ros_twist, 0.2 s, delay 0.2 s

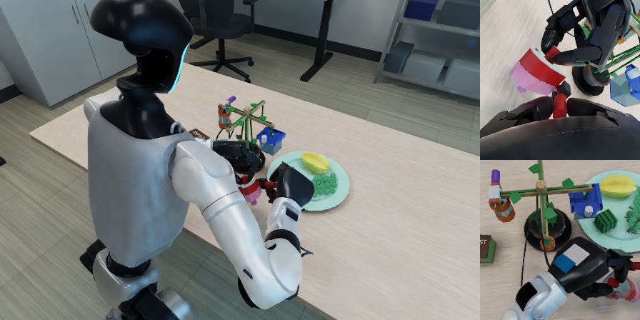R 217 -134 130, 14 78 -61, 81 27 53, 12, tips -32 76 131, -33 95 124, -59 42 53. L 188 -71 125, -33 -70 -63, 60 -67 43, 13, tips 23 74 117, 24 96 119, 54 44 49. Camera -220 -413 694, 55 48 -68, 66 -75 0

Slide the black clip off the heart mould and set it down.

right_twist: {linear: {x: -0.005, y: -0.026, z: 0.019}, angular: {x: 0.00, y: 0.00, z: 0.00}}
right_gripper: {position: 0.000}
right_thumb: {thumb_x: 0.000, thumb_y: 0.000, thumb_z: 0.000}
right_index: {index_x: 0.000, index_y: 0.000, index_z: 0.000}
right_middle: {middle_x: 0.000, middle_y: 0.000, middle_z: 0.000}
left_twist: {linear: {x: 0.000, y: 0.000, z: 0.000}, angular: {x: 0.00, y: 0.00, z: 0.00}}
left_gripper: {position: 0.000}
left_thumb: {thumb_x: 0.000, thumb_y: 0.000, thumb_z: 0.000}
left_index: {index_x: 0.000, index_y: 0.000, index_z: 0.000}
left_middle: {middle_x: 0.000, middle_y: 0.000, middle_z: 0.000}
